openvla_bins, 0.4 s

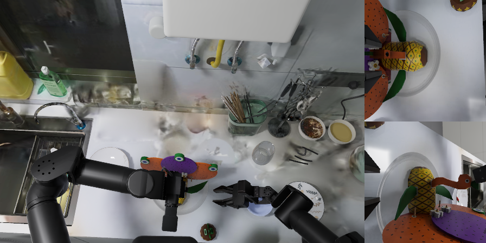R 138 296 1204, -87 14 48, 11 -88 46, 34. L -30 241 1095, -1 21 98, -100 -8 1, 33. Camera 1252, 2 -45 -89

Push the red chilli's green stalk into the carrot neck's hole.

128 128 128 128 128 128 85 89 101 111 119 117 99 81
